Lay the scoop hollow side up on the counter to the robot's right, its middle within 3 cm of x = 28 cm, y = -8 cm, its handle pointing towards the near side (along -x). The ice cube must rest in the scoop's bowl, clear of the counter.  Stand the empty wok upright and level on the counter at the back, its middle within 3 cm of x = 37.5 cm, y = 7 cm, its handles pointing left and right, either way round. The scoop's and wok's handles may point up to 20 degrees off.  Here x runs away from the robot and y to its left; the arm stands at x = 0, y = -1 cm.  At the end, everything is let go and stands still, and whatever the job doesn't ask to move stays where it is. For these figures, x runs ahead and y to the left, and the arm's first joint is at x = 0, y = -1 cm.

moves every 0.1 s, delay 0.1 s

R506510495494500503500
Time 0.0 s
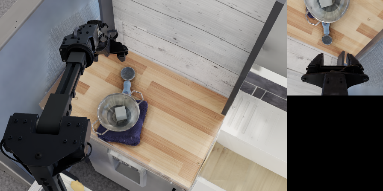C564 R476677359514595529401512506052

R511518492489500505500
R516523488485501506492
R517522490486501506492
R512513496492501504495
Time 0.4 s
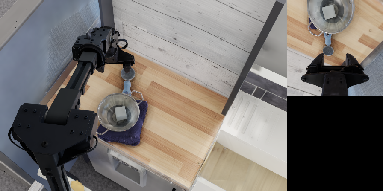C564 R479683355508598516400507504049

R509511497494501503500
R507510497495500503500
R506510498495500502500
R506509498495501502500
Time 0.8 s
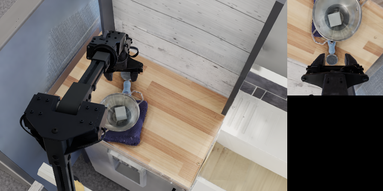C564 R483689352502600503400502505044

R504507500497500502500
R503503501
R501503501
R500504501
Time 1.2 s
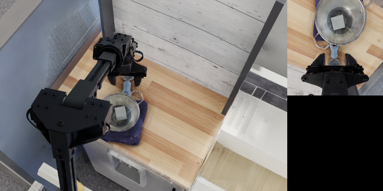C564 R485692351500600499400500506044

R499507500
R499506501
R498504500
R499502501
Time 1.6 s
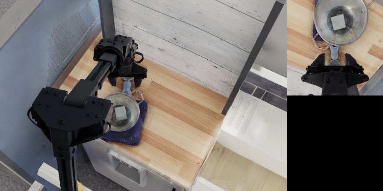C564 R485694351500600499400500506044

R499500502
hold
hold
hold
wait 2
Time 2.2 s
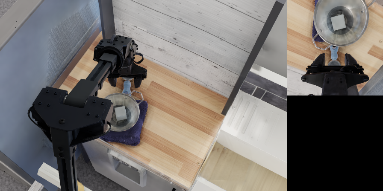C564 R485694351500600499400500505044

R500506500
R501510500499500500500
R501512498
R502509499
R501507499
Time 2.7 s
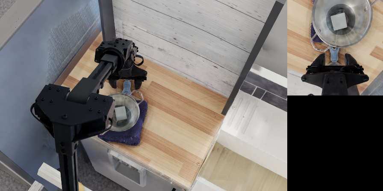C564 R485697351500600499400500505044

R501507499
R501507499
R501508499
R501506499
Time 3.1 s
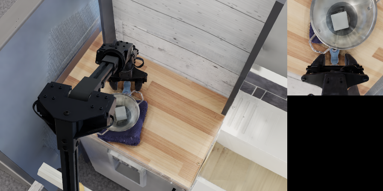C564 R485699351500600499400500505044

R500503499499500500460
R500501499500500500460
R501500499500500500471
R500501499500500500484
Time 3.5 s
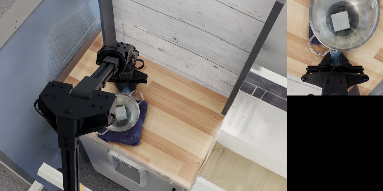C564 R485701351500600499400500505017

R500501499500500500485
R500500500500500500485
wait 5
R500485504
R500470508
R502457505500501500490
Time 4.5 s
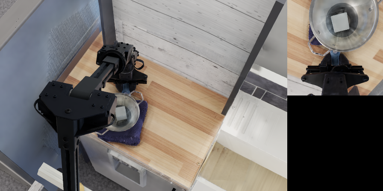C564 R485700351499600496400499505016

R504447504503502499490
R512458491503507499490
R520471482502510499490
R520482481501510500490
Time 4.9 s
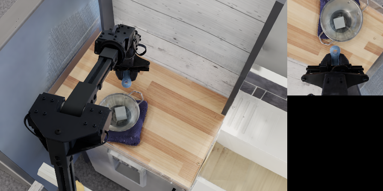C564 R487684350499600499400499508016

R520497478500511500490
R521506475500512499490
R522509473500512499490
R523509474500512500490
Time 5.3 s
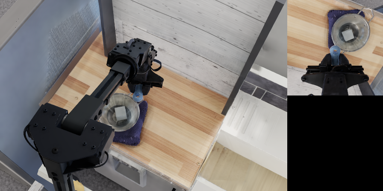C564 R494684340498600498402498521016

R524509474500513500490
R524510474500512499490
R524510474500512499490
R523510474500512499490
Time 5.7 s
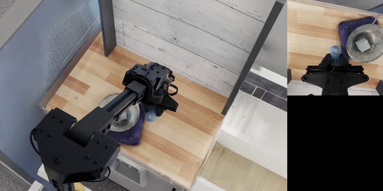C564 R502689330498600498407498536016

R522510475500511499490
R514505485501507500490
R511507489500505500490
R511509490500505499490
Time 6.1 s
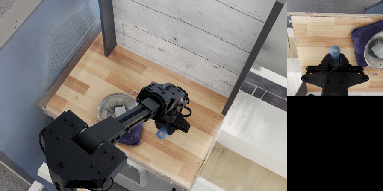C564 R508693322498600499412499548016

R510510489500505499490
R509509490500504500490
R506508492
R506506493499502500490
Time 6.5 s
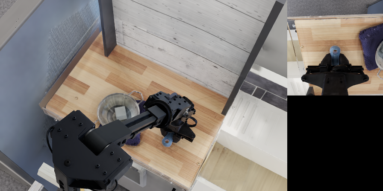C564 R511696318499600500415499552016

R504504495
R503504498
R501506500
R501508500
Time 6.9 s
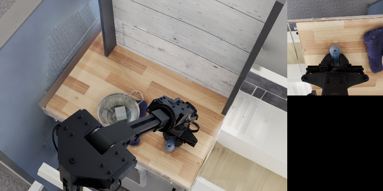C564 R512699316499600500416499554016

R501507500
R501503500
hold
hold
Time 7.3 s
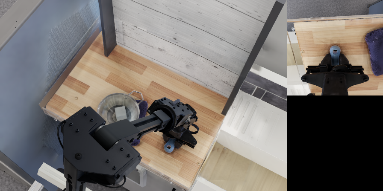C564 R512701316498600499416499554016

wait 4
R500500501500501500522
R500500501500501500522
R500500500500501500517
hold
hold
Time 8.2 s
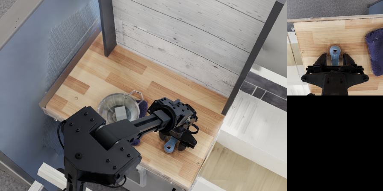C564 R512701316498600499416499554036

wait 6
R498484502500498500500
R495469503500496500500
R486469507501489499500
R479474513502483498500
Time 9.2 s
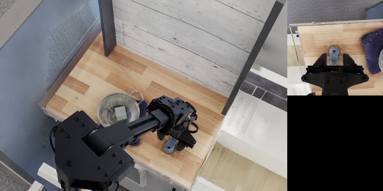C564 R511696316496600498415498553036

R473483515501479499500
R471487515501478499500
R471491513500479500500
R470493512500479500500
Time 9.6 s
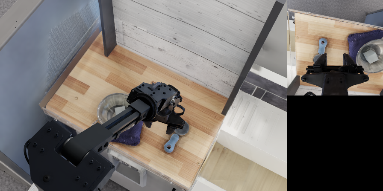C564 R503689322499600500405499530036

R469494511500479500500
R469493511499479500500
R470494511499479500500
R472495511500481500500
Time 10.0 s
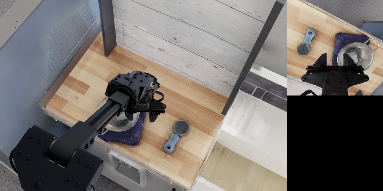C564 R493687327499600499400499504036

R481496507500487500500
R484499506500489500500
R486502506500489500500
R486503506501490500500
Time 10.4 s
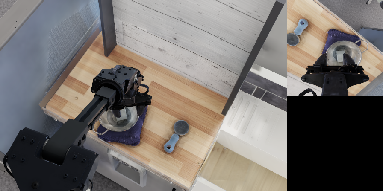C564 R486687329499600499401499487036

R488502505501492500500
R491502504500493500500
R494505502500495500500
R496507502500497500500
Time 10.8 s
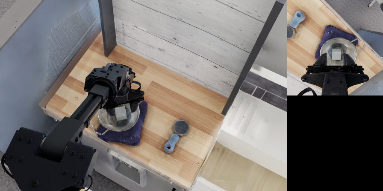C564 R483687331500600499402499479036

R498507502
R498507500
R498504500
R497501500
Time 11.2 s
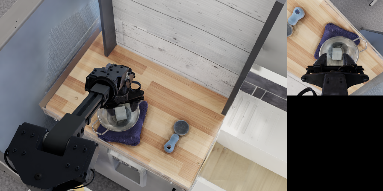C564 R483689332500600500402500478036

R497501500
R498501499
R498501499
R497501499
R498501500
hold
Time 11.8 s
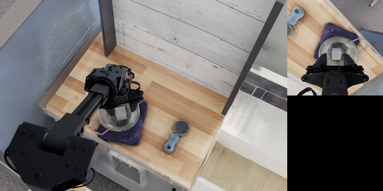C564 R483689332500600500403500477036

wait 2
R499505500
R498509499
R497511498
R498508499
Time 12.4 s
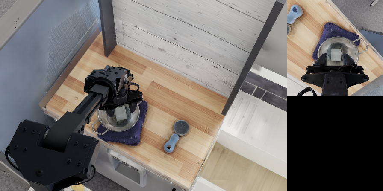C564 R482692332500600500403500476036

R499507499
R499508499
R499508500
R499508499
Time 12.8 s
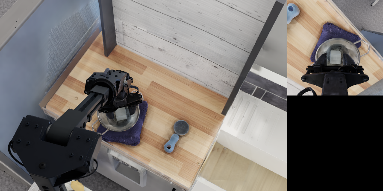C564 R482695332500600500403500476036

R499506499
R499503499500501501464
R500500500500501501464
R500500500500500500478
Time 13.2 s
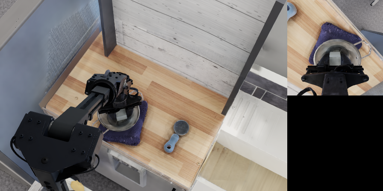C564 R482696332500600500403500476024

R500500500500500500478
R501500500500500500478
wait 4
R500484500
R501467500
R515469498503503499490
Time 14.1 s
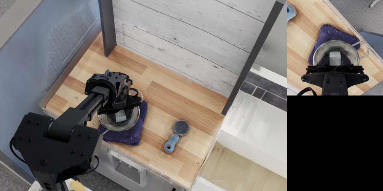C564 R481694330499600497403498476023

R530476500509505497490
R529486496506505497490
R532493494506507497490
R535498493507506497490
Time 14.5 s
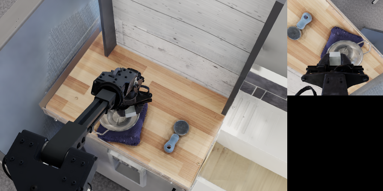C564 R489687330501600505402502479023

R536500493507507497490
R537502491506508497490
R537502492507508497490
R535502491506507497490
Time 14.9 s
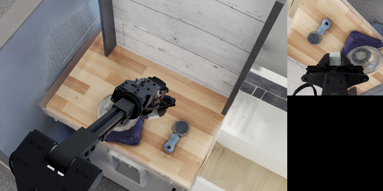C564 R502686328507599515402510485023

R529505491504506498490
R524506493504506498490
R519506495503505498490
R515505495502504499490
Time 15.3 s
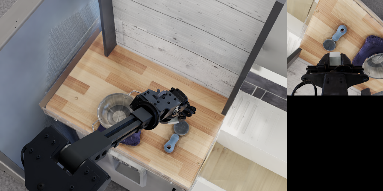C564 R512687326512597521401514492023

R512504496502503500490
R511503497
R508502498
R504504499
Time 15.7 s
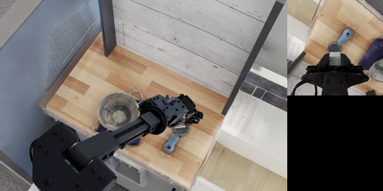C564 R516690324513597522401514495023

R503505500
R502507499
R502507499
R502503500
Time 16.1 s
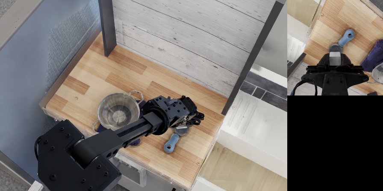C564 R517691324514596523401515495023

R502501499
R501500498
hold
hold
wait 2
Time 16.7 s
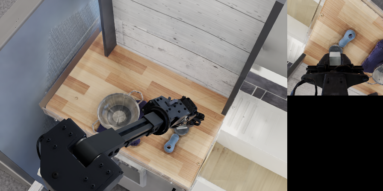C564 R517692324513596523401515496023

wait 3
R501503500500501499490
R501506499
R500508499
R500509498
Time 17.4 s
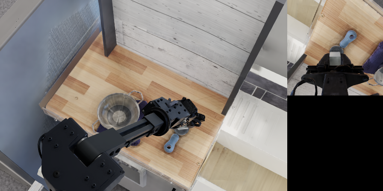C564 R517693324515596524401516497023

R500508498
R500505499
R500502500
hold
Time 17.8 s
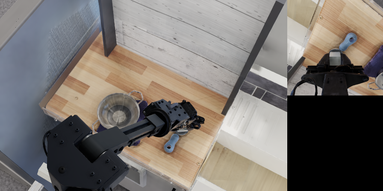C564 R517695324515596523401516497023

hold
R500500500500500500516
R500500500500500500516
R500501500500500500514
hold
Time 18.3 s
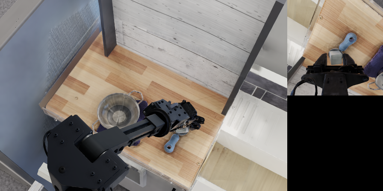C564 R517695324515596523401516497036

hold
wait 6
R499486500
R498472500
R490472503498500505500
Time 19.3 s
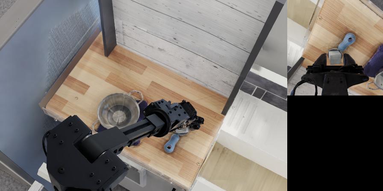C564 R516694323513597522401514496038

R483477507495501509500
R479487509494502512500
R477492510494502512500
R476496509493502513495
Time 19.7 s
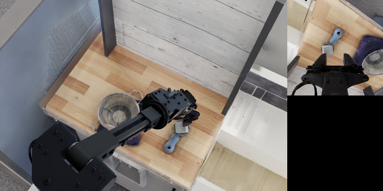C564 R511687324500599515400500500038

R475497509494502514495
R476499508494503514495
R478499508494504513500
R485499506496503508500
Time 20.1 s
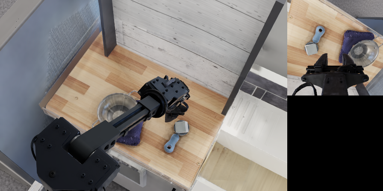C564 R502686326481598508402480505033

R488499505497502506500
R487500505497502507500
R487501505497502507500
R489500504498502506500
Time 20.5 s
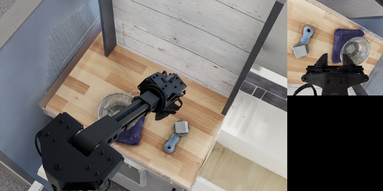C564 R497687328471596506405471510032

R493499503498501504500
R495501502
R495504502
R495506501
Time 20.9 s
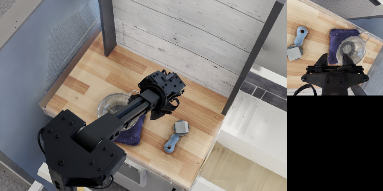C564 R495687329467594505407466511032

R496505501
R496503500
R497501500
R498500501
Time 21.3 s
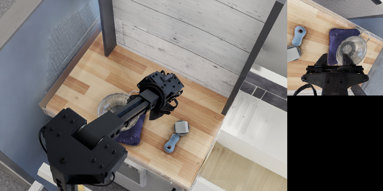C564 R494688329467594505407466511032

R497500501
R498500501
hold
hold
hold
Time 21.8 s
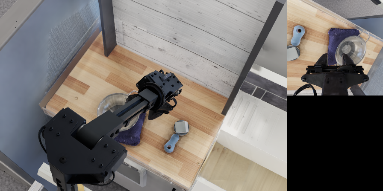C564 R494689329466594504407466511032

R497505500
R495509500500499500500
R495510500
R496507500
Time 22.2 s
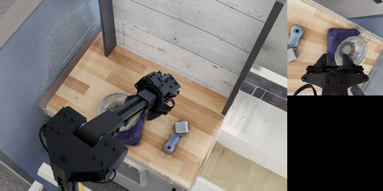C564 R493691329467594504407466512032

R497506500
R498506500
R497507500
R497507500
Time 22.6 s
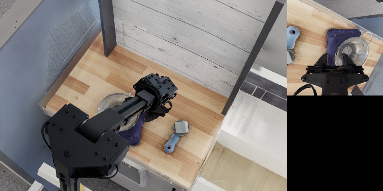C564 R492693330466594504407466512032

R498505500
R499502500500498500469
R500500500500498500469
R499500500500498500482
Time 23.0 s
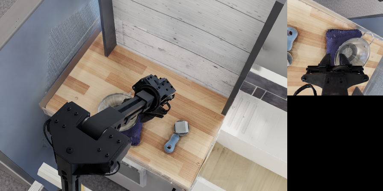C564 R491695330466594504407466513012

hold
hold
hold
hold
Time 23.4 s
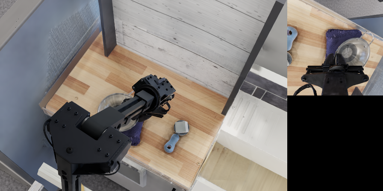C564 R491695330466594504407466512005

hold
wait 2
R501490502500504500496
R501480505500509500496
R501482507500515500496
